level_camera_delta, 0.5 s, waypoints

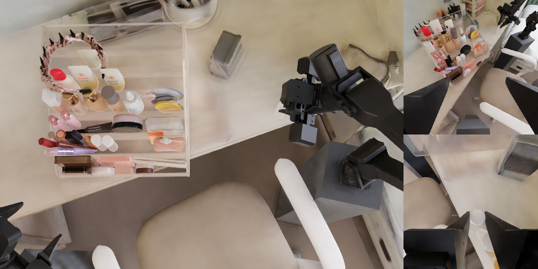R 187 1087 328, -55 82 13, 15 -6 99, 21. L -288 888 54, 47 63 61, 79 0 -61, 86. Camera 1179, 0 97 23, 100 0 0

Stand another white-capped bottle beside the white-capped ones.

R500502500499500499515 L501502502498500501500
